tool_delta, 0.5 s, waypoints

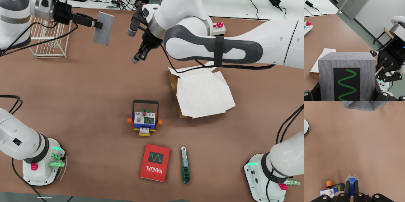R -51 729 546, -46 89 2, 25 10 96, 8. L -194 655 642, 93 36 -5, 20 -63 -75, 73. Camera 1110, 1 90 43, 100 -1 0

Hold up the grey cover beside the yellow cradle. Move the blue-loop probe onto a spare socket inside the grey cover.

R542577447511536520492 L530494532471535510460
